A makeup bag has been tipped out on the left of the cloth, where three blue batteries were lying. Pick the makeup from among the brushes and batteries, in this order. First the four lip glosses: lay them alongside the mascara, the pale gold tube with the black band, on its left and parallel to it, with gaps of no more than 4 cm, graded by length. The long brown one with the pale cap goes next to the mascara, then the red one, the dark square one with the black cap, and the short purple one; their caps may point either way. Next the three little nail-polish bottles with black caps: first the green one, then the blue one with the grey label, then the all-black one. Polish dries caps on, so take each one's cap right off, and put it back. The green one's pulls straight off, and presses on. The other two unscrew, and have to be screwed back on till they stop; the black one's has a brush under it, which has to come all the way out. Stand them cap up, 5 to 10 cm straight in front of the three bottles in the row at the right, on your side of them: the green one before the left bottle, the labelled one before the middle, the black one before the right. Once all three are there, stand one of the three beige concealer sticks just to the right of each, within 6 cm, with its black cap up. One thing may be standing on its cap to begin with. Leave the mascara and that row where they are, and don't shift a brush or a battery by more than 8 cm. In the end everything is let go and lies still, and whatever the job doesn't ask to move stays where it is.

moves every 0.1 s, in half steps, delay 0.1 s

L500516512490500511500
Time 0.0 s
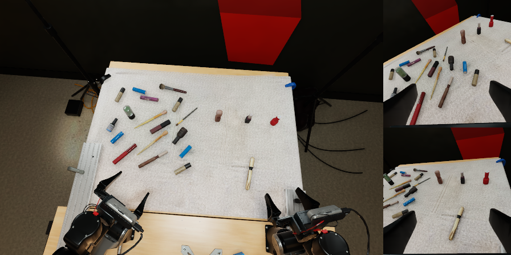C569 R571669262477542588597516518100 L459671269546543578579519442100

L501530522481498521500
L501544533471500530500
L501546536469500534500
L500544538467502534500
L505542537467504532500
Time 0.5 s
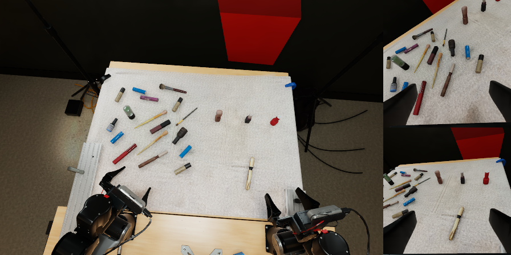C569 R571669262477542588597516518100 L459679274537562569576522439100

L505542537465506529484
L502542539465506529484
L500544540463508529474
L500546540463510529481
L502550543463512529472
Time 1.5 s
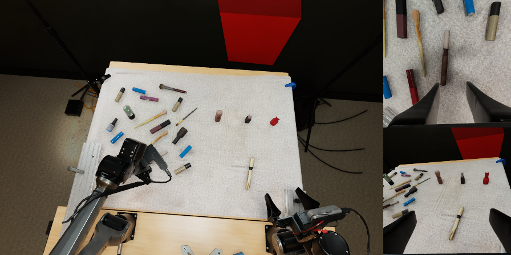C569 R571669262477542588597516518100 L460701289509597521559512420035

L502532529480510511500
L502534529480510509500
L501528522485508508500
L499522518487506506500
L500518514489506504500
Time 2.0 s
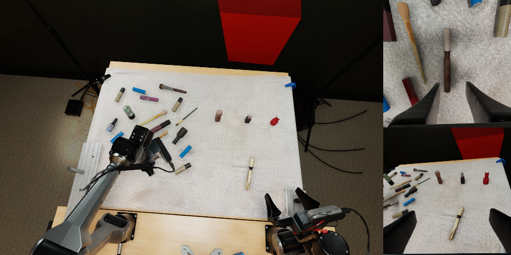C569 R571669262477542588597516518100 L460708294504600508553505416035

L500518512491506505500
L501516510491504505500
L501514510493504503500
L500514512493504503500
L501514510493504503500
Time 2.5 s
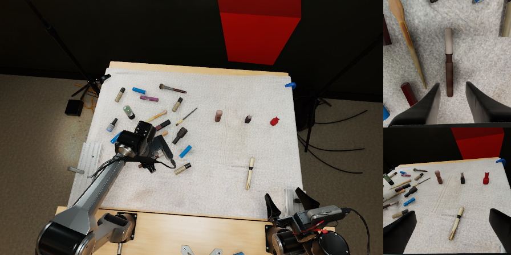C569 R571669262477542588597516518100 L460712296501600502551501414035

L501510508496504501500
L499504506
L499500504
L501500504
L501500504
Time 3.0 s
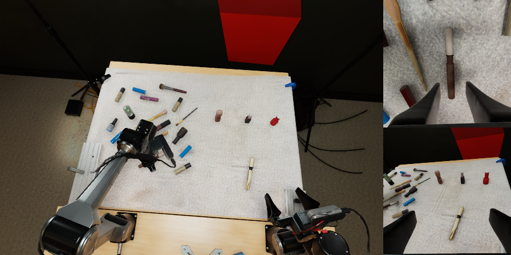C569 R571669262477542588597516518100 L460713297500600500549500413035

L501500504
L501500504
hold
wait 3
L500518498
L500536498
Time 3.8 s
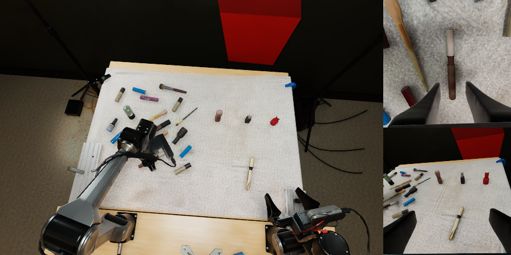C569 R571669262477542588597516518100 L460713297500600500549500413035

L501536496
L501540494
L501536494
L499536496500500502500
L499532496
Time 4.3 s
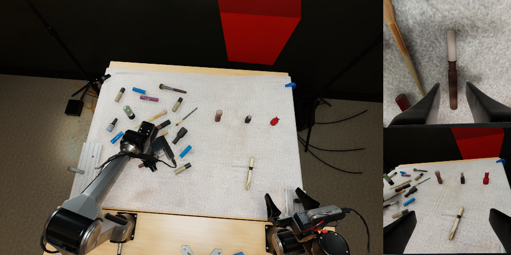C569 R571669262477542588597516518100 L461720298500600500549500413035

L499526496
L499524494
L499524494
L497524493
L497524493
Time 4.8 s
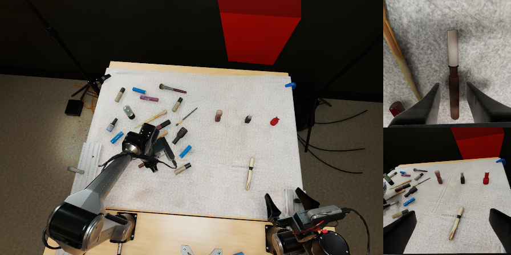C569 R571669262477542588597516518100 L461724298500600500549500413035

L499518494
L497512493
L497508493
L497506493
L497506493
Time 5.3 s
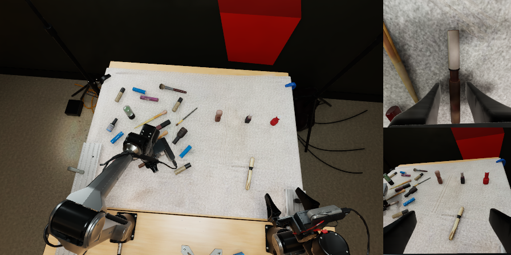C569 R571669262477542588597516518100 L461726298500600500549500413035

L497506492
L497506493
L499506494
L499506494
L499504494
L499504494
L499508494
L499510494
L499510494
L499510494
L499510494498500500466
L499510494498500500466
L499510494498500502480
L499510494498500502487
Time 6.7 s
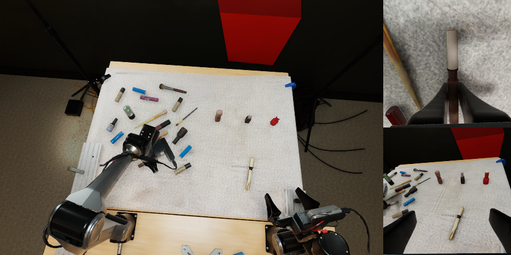C569 R571669262477542588597516518100 L461726298500600501549501413014

L499508494498500502487
L499510494498500502487
L499484494508500497490
L501458496519500493490
L517446494520498491490
L536440501520498491490
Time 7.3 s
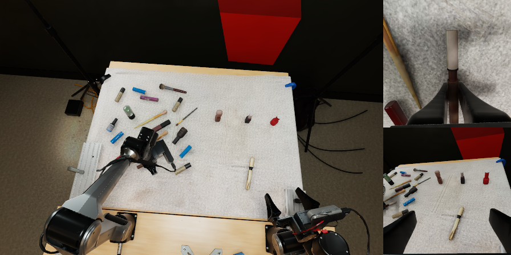C569 R571669262477542588597516518100 L460724297501600505549504413014

L563450499511496492490
L578460493503494492490
L588466495497490493490
L592470495495488495490
L594476493494486497490
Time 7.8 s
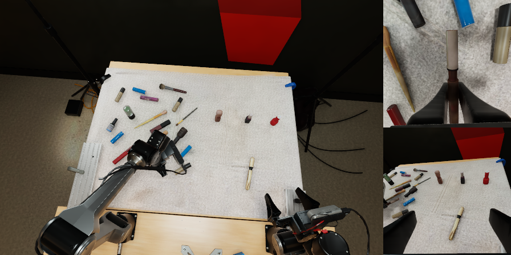C569 R571669262477542588597516518100 L472718295504599510552506415014

L592478491492486497490
L592480491494484499490
L592480491494484499490
L595482490494482499490
L593482489496480499490
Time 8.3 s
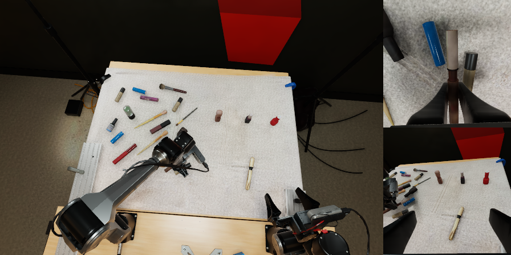C569 R571669262477542588597516518100 L490716293503600505559502419014

L593482489496478499490
L593482489496478499490
L593482489496476497490
L593484489498476498490
L593484487498474498490
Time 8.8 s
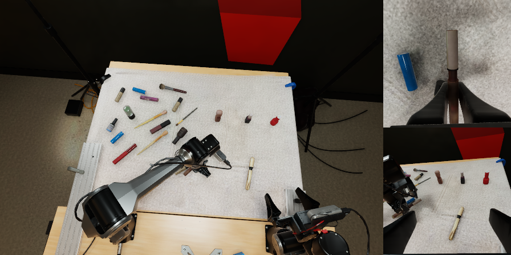C569 R571669262477542588597516518100 L508716291501600502570501429014

L593484487498474498490
L593484487499472496490
L593482487501472496490
L593484485501470496490
L593484485501470494490
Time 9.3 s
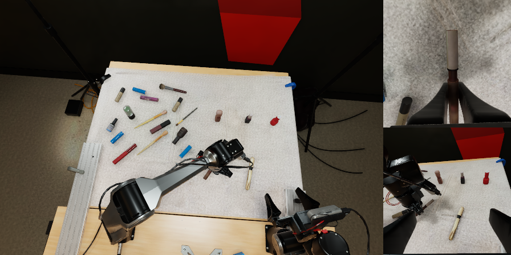C569 R571669262477542588597516518100 L527717289501600502582501442014

L593486485499468494490
L593486485499468492490
L591488485499468492490
L585490484499470492490
L563488487501478494490
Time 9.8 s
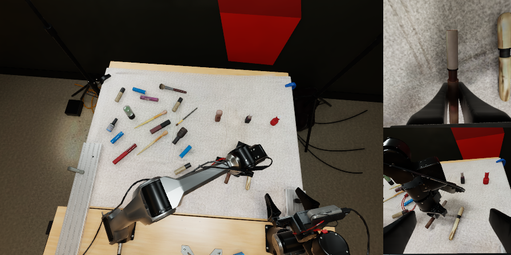C569 R571669262477542588597516518100 L545719287503600503592499461014

L548494489499482496490
L540500492498486498490
L535500493498488498490
L523504493498492500490
L515500494
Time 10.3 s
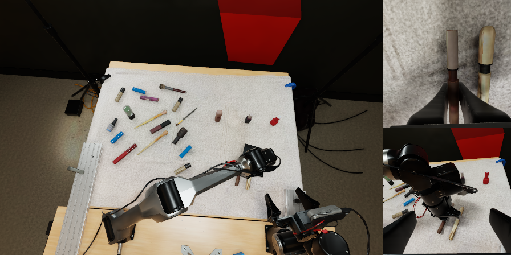C569 R571669262477542588597516518100 L553723285502600503596499471014

L511498496
L509496495498498500490
L509496495
L509502495
L509506495498500500490
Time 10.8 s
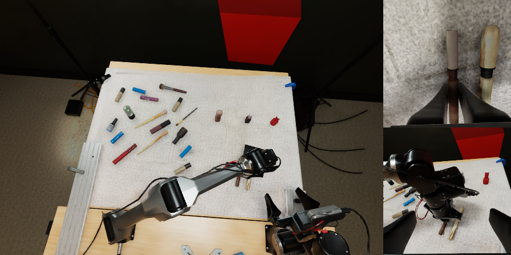C569 R571669262477542588597516518100 L553726285501600502596500473014

L509506495
L509504495
L507504495
L507504495
L507504495
L507504495
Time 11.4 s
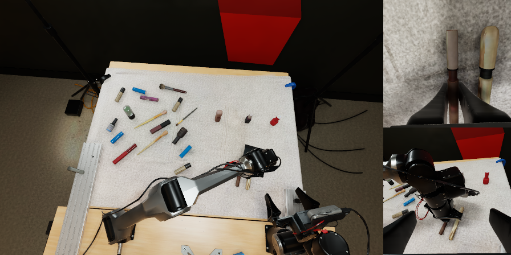C569 R571669262477542588597516518100 L554726285501600502596500473014

L505504495
L503504494
L503504496
L503504496
L501504496500500500520
L501504496500498502520
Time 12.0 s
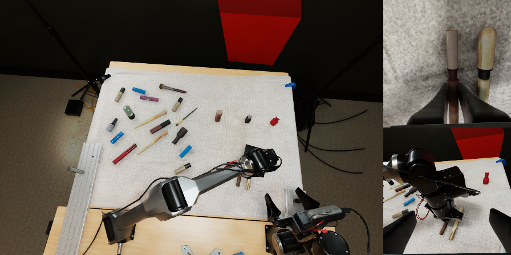C569 R571669262477542588597516518100 L554726285501600502596500472016

L501504496500500502515
L492504499
L492504501
L492504501
L492504499
L492478501500500498500
L494452501503500494500
L488436500503502490500
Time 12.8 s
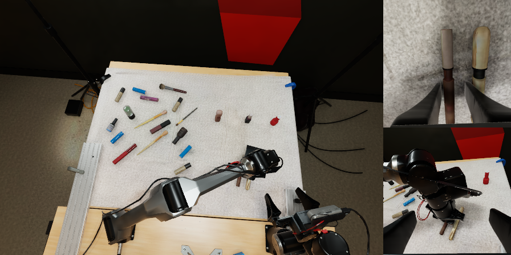C569 R571669262477542588597516518100 L555726285502600503596499473032

L489420504506502487500
L474420512506510487500
L457430516505518491500
L440446522505522495500
L432456524505524495500
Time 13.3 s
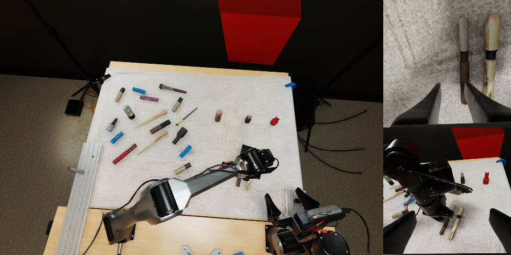C569 R571669262477542588597516518100 L547719284500600502594500467032

L430460524505524495500
L430460524505524495500
L432462524505524493500
L431464526505524493500
L431466526505524493500
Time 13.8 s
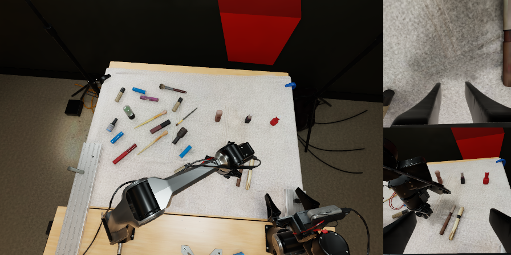C569 R571669262477542588597516518100 L529717286497600500588503453032

L429466526505522493500
L430468524507522491500
L430470524507520491500
L429472526508520489500
L429472526508518489500
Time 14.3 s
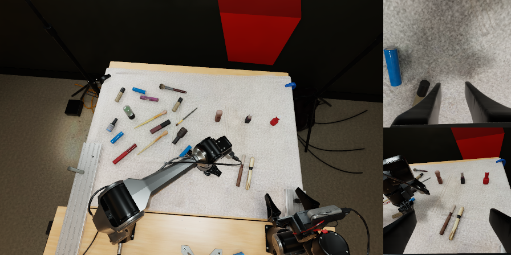C569 R571669262477542588597516518100 L512716289496600498581502441032

L429472526510518489500
L431474526510516489500
L429476526512516490500
L429476528511514492500
L427476528511514492500
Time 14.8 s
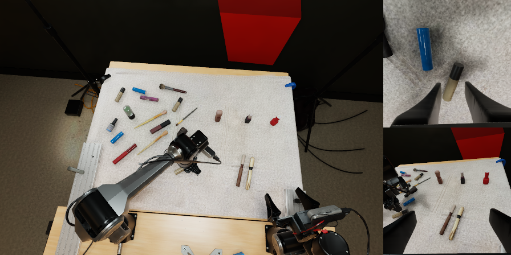C569 R571669262477542588597516518100 L494715291497600499574501433032

L427478528513512492500
L425478528516510490500
L425480529516510490500
L425480529517508492500
L425480529517508494500
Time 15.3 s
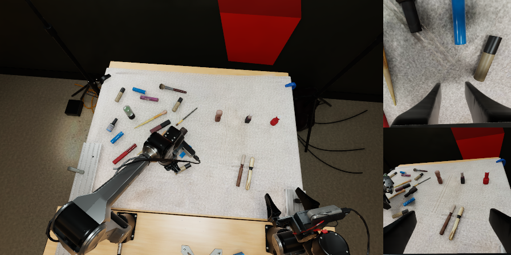C569 R571669262477542588597516518100 L477715294500600501570501429032

L425480529517506494500
L423480531519504495500
L423480531519504497500
L423482531520502499500
L421482531520502499500
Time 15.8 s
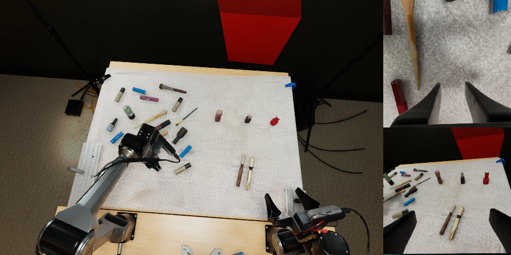C569 R571669262477542588597516518100 L460715297501600505569503427032

L419482531520502501500
L417482530518502503500
L417482530518502505500
L417484530518502505500
L417484530517502507500
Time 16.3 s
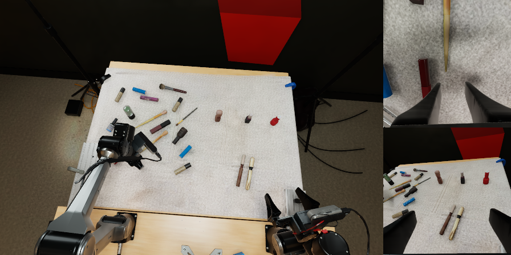C569 R571669262477542588597516518100 L444716300500600510569507428032

L427490528513502506500
L438496525509502505500
L461512521502502502500
L479520519496504501500
L491520519496502501500
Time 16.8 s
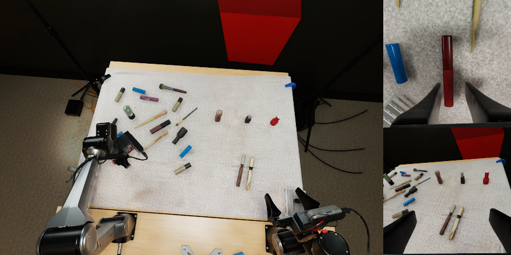C569 R571669262477542588597516518100 L431719301499600508569507428032

L495514523498502500500
L494500525
L495500523504500501500
L497496524504500501500
L496498526504500501500
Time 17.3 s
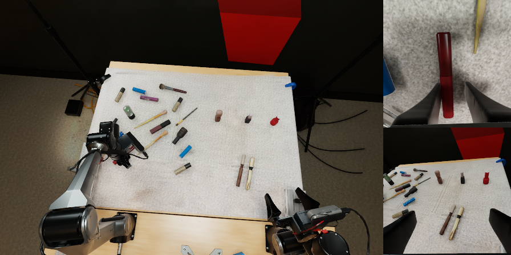C569 R571669262477542588597516518100 L431725300499600500569501427032

L494498525504500501500
L495502521502502500500
L495504518
L496504514
L496504512
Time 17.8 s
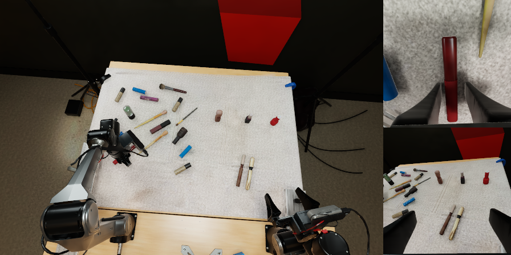C569 R571669262477542588597516518100 L431726302499600499568499427032

L496504512
L498504512
L498504512
L496504512
L496504512
L496504512
L496480512512500502500
L496458512520500503500
L498438514530500502500
L499418518538500504500
L499440522530500502500
L501468520518500501500
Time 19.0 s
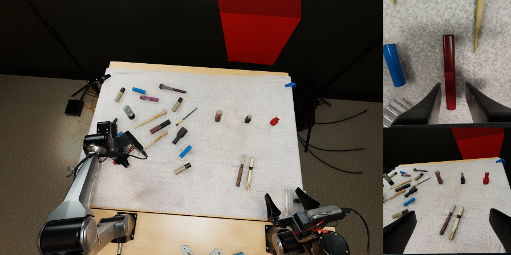C569 R571669262477542588597516518100 L431719302498600509569507428032

L502500516502500500500
L502514512496500499500
L502518514494500499500
L501512518498500500500
L501500522502500500500
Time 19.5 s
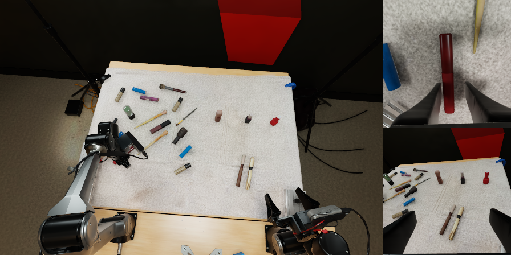C569 R571669262477542588597516518100 L431723300499600503569503427032

L501496522504500501500
L499496524504500501500
L499498522504502501500
L499498522502502500500
L499502518
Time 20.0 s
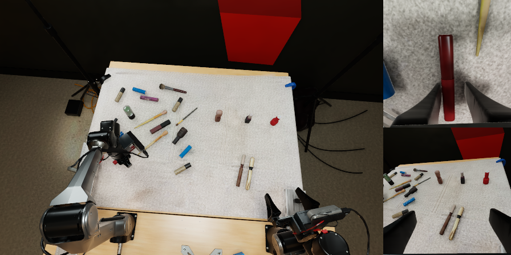C569 R571669262477542588597516518100 L431726301499600499569500427032

L500502516
L500500514
L500500514
L500500514
L500500514
L500500514
L500500514
L500500514
L500478514512500502500
L500456514522500501500
L500436516530500502500
L499418520538502504500
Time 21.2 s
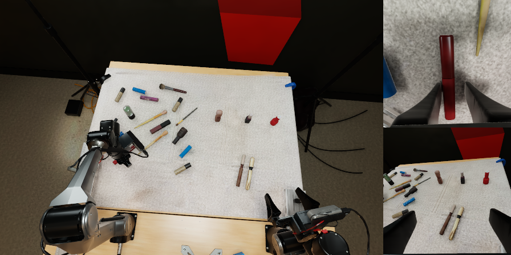C569 R571669262477542588597516518100 L431724301499600501569501427032

L500440524530502502500
L501468522516502502500
L502502516502502500500
L502514514496502499500
L500518514496500499500
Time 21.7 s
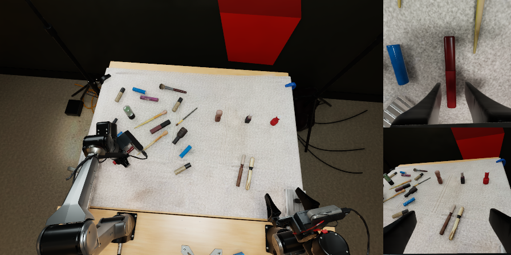C569 R571669262477542588597516518100 L431720301498600508569507428032

L499510518498500500500
L499500522
L498496526504500501500
L499496524504500501500
L499498524504500501500
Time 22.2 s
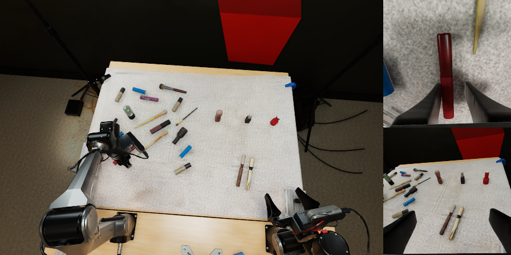C569 R571669262477542588597516518100 L432725300499600500569500427032

L499498522504500501500
L499502520502500500500
L500500516
L500500514
L500500514
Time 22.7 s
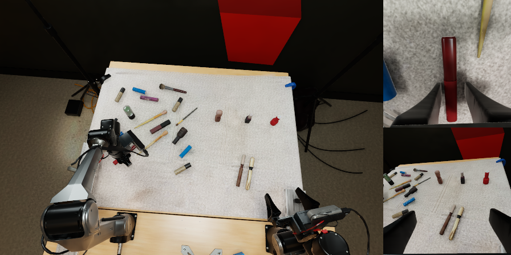C569 R571669262477542588597516518100 L431726301499600498569499427032

L500500514
L500500512
L500500514
L500500514
L500500512
L500478512514500502500
L500456514522500501500
L500434514532500503500
L501416520538502504500
L501440522530502502500
L503468523518502501500
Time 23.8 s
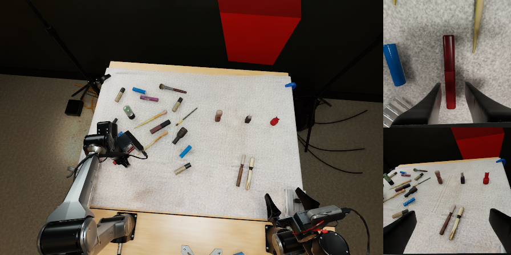C569 R571669262477542588597516518100 L431719301498600509569507428032

L504500517504502501500
L504514513496502499500
L502520512494500499500
L502514516496500499500
L501502520
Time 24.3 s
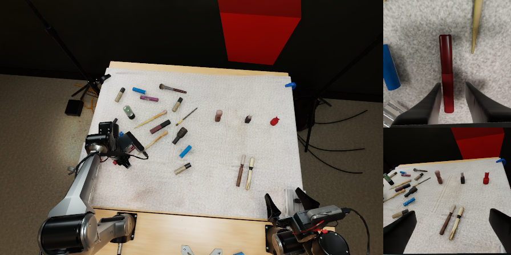C569 R571669262477542588597516518100 L432722300499600504569504427032

L499496524504500501500
L499496524504500501500
L499498524504500501500
L499498522504500501500
L499500520502500500500
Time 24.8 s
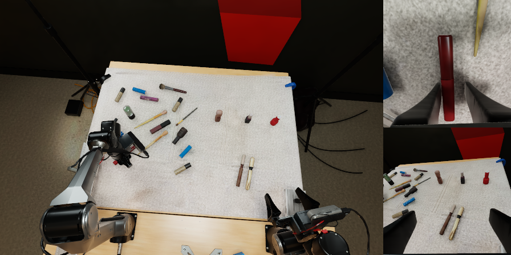C569 R571669262477542588597516518100 L432726300499600499569500427032

L499498518
L500498514
L500498514
L500498514
L500498514
L500498514
L500498514
L500498514
L500476514514500502500
L500454514524500501500
L500432516532500503500
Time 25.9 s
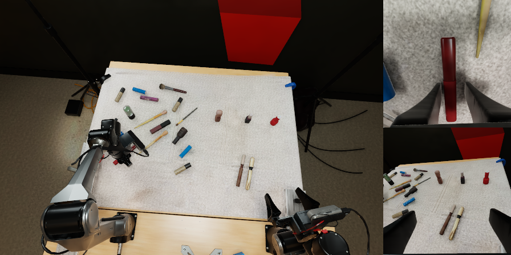C569 R571669262477542588597516518100 L432725301499600498569499427032

L501416520540502504500
L500438524530502502500
L501468522518502501500
L502500516502502500500
L502514514496502499500
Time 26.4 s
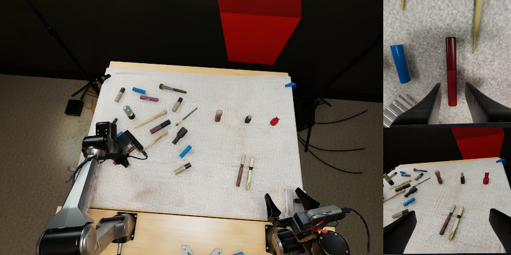C569 R571669262477542588597516518100 L432718302498599510569509428032

L502518514494502499500
L501512518498502500500
L501502522502500500500
L501498522504500501500
L500496524504500501500
